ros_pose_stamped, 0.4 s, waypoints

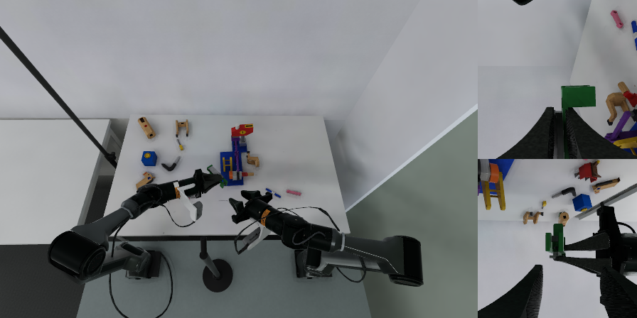R 156 -44 256, 59 62 -51, -61 76 23, 48. L 236 27 225, 38 -90 -19, -16 14 -98, 12. Camera -120 -36 980, 50 -1 -87, 0 -100 1
right_pose: {position: {x: 0.1561, y: -0.0438, z: 0.2562}, orientation: {x: -0.234, y: 0.837, z: 0.254, w: 0.424}}
right_gripper: {position: 0.0477}
left_pose: {position: {x: 0.2356, y: 0.0269, z: 0.2249}, orientation: {x: -0.188, y: 0.749, z: -0.627, w: 0.099}}
left_gripper: {position: 0.0124}

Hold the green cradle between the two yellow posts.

right_pose: {position: {x: 0.1649, y: -0.0381, z: 0.2480}, orientation: {x: -0.258, y: 0.830, z: 0.227, w: 0.440}}
right_gripper: {position: 0.0482}
left_pose: {position: {x: 0.2236, y: 0.0203, z: 0.2339}, orientation: {x: -0.161, y: 0.737, z: -0.651, w: 0.081}}
left_gripper: {position: 0.0000}
